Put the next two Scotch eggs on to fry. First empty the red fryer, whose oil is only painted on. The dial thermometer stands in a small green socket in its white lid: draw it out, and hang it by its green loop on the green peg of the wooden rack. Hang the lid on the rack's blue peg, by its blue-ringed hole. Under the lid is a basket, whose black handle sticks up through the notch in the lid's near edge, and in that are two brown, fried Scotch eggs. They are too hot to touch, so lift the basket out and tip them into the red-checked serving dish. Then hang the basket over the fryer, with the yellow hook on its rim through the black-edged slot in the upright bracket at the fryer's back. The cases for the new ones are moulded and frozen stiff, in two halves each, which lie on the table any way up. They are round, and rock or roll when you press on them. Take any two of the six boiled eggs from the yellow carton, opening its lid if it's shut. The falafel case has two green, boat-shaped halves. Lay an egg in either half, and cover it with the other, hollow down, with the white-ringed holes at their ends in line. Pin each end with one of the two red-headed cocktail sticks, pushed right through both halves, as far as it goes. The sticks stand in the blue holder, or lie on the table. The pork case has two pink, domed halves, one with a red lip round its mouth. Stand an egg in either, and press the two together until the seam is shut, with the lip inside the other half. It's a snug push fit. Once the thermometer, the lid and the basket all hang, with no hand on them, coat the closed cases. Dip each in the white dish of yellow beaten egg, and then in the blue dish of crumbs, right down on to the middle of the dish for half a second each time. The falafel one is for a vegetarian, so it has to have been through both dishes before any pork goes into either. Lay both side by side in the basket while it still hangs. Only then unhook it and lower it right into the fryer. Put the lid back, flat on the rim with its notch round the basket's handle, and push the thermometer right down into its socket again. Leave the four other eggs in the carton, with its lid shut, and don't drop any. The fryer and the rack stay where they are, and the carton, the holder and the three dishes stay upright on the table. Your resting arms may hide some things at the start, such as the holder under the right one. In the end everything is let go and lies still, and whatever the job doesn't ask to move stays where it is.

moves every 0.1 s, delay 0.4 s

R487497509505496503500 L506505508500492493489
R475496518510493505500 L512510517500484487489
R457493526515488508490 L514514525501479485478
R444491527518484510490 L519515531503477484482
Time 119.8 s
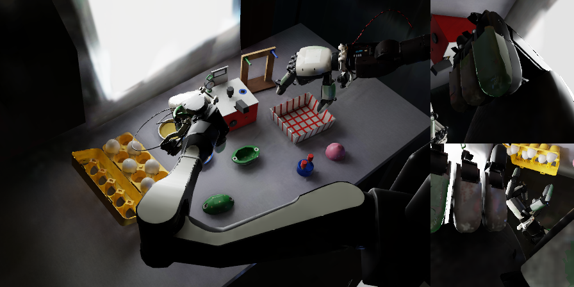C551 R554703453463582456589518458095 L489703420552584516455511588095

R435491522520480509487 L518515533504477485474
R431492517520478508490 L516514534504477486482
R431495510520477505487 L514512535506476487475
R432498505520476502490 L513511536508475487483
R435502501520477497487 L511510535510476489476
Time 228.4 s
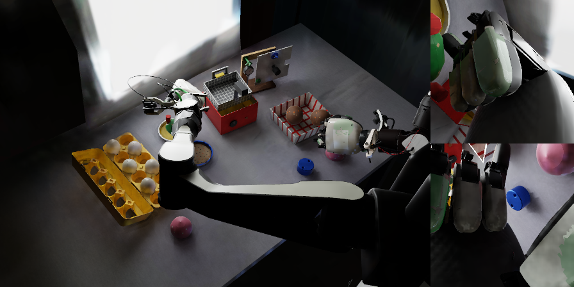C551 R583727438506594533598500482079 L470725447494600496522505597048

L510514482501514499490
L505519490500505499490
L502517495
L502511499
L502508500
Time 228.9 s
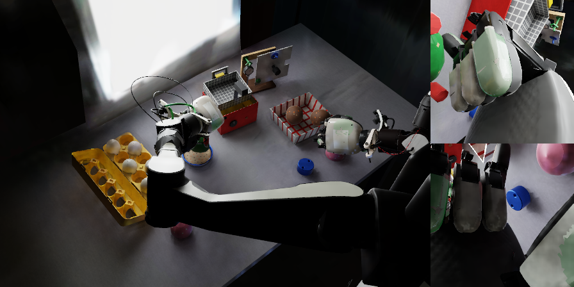C551 R583727438506594533598500482079 L480726434495600501564502577048

L502506500
L503505500
L503506499
L503505499
L503505499
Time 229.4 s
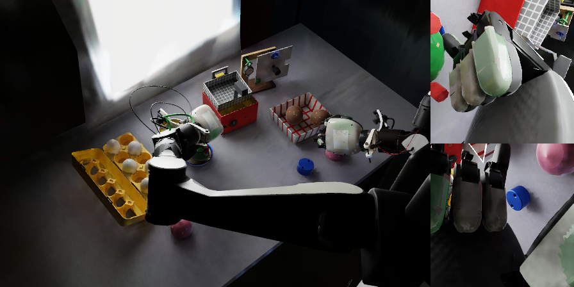C551 R583727438506594533598500482079 L481729433498600502564500576048

L503505499
L502505499
L502505499
L502505499
L503505499
L502492499
L501478499
L503462505500502501490
L505451512503504500490
L503442518505505501490
L504438519504505502490
L505446536505508504490
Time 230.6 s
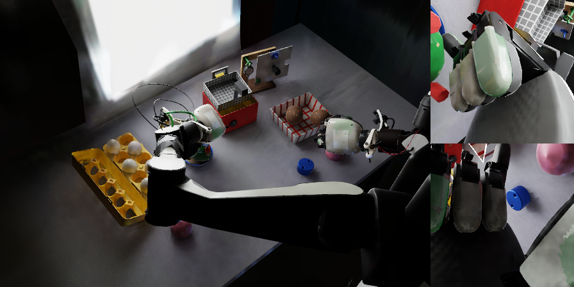C551 R583727438506594533598500482079 L483725432497600498566504575048

L506457551506511506490
L514478560506514506490
L525491564506516504490
L534500559504515502490
L539504554504515502490
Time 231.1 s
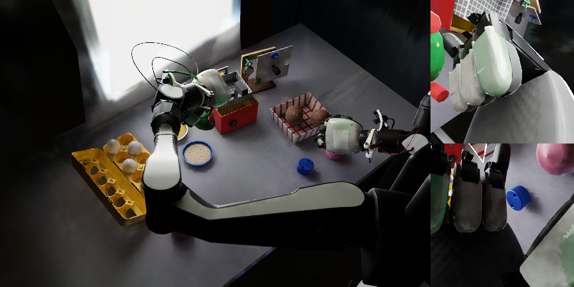C551 R583727438506594533598500482079 L484701444493600503574503568048

L529510537503510500490
L518517522502505499490
L508513509
L499505502
L497497502
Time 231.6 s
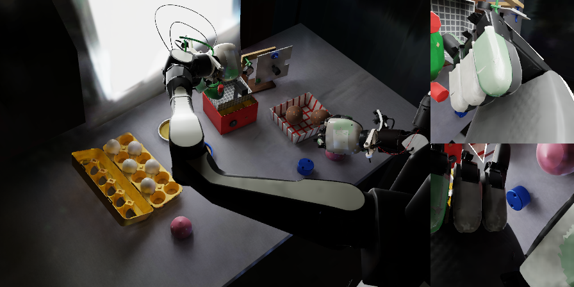C551 R583727438506594533598500482079 L497700469490599514587502549048

L498495502
L498495502
L498495502
L499496502
L499496502
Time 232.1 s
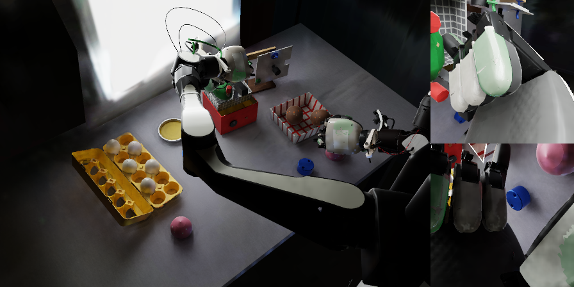C551 R583727438506594533598500482079 L499706471491599513588502547048

L498496501
L498496501
L499496501
L499496502
L498496502
L499496502
L498496501
L498496501
L499495501
L499496502
L498496502
L498496502
L499496501
L499496501
L499496501
L498496501
L498497501
L498497501
L499497501
L498504503499500499490
L498510504498499498490
L497513504
L499515503
L500510502
L500503501
hold
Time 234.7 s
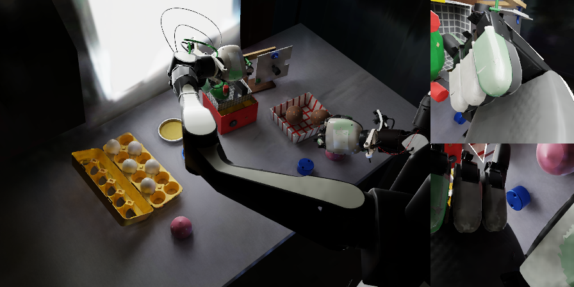C551 R583727438506594533598500482079 L497707472493599513587500549048

hold
hold
hold
hold
hold
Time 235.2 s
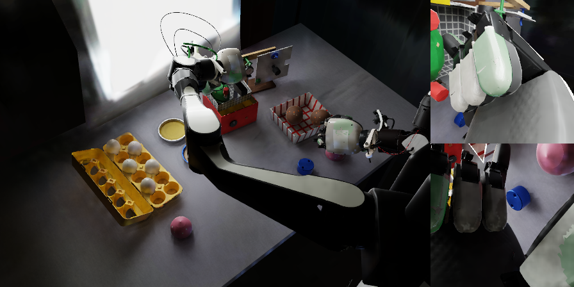C551 R583727438506594533598500482079 L497709472494599512588500548048

hold
R499512496
R498523492
R497529487
R497530485
R498519490498500500460 L499501500500500501515
R500509494499500500460 L499501500500500501515
R500502498500500500460 L499501500500500501510
R500501500500500500460 L499501500500500500506
R500501499500500500460 L498501500500500500505
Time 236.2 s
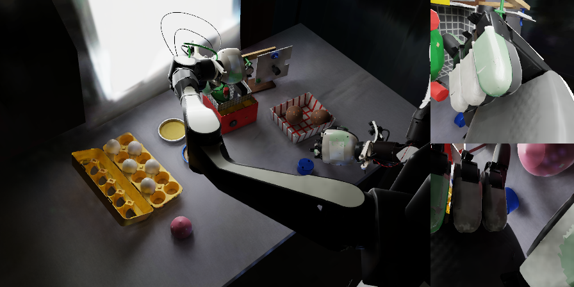C551 R582737435506594534598500482068 L498709472493599512588500548048

R500501500500500500460 L499501499500500500505
L500501499500500500505
R500489500 L500501499500500500505
R500478500
R499474500
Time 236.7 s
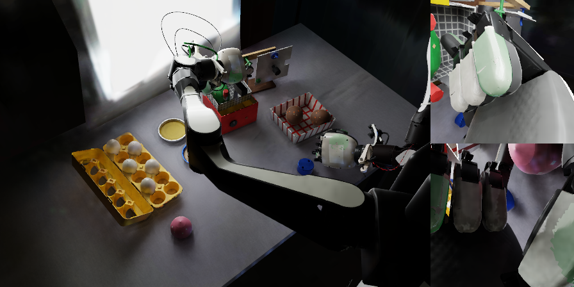C551 R582737435506594534598500482052 L498709473493599513588500548051

R499476501
R500485502
R501493502
R501498501
hold
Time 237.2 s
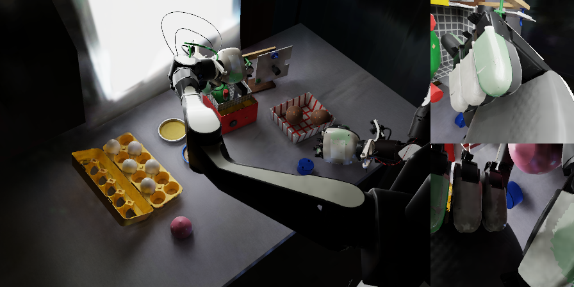C551 R581730434505594533598501482052 L498709473493599513588500548052

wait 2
R491493496491502506490 L500487496
R482488493483504511490 L500474493
R474479496480505514490 L492465485500499499500
R471475498478506516490 L482461477500498497500
R471474500478507516490 L468465468500496497500
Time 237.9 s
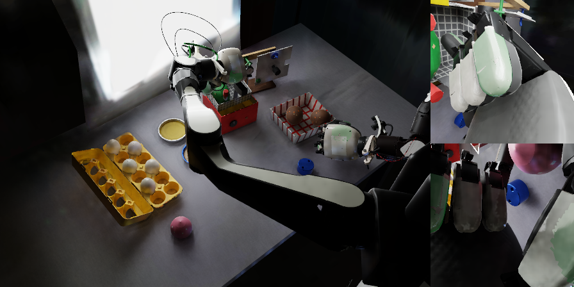C551 R581729433504596528598502480052 L497709472492599512587501549052

R473475502479507516490 L459472460500495497500
R472476501479507516490 L458483453498494496500
R472477501479507516490 L460491449497494495500
R472478500478507516490 L465505449496495494500
R472479500478507516490 L468517449496496493500
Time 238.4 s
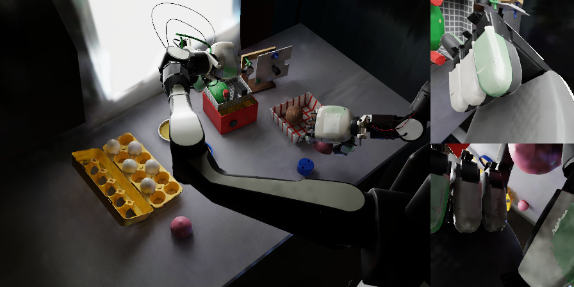C551 R567720428476596485592517464052 L489697461492599509586502551052

R472481499477507516490 L470527453496496493500
R471482497477507517490 L470531456496495493500
R471482496477507516490 L468531459497494495500
R470483493476506517490 L466530461498493497500
R469483492475506517490 L465523464499492498500
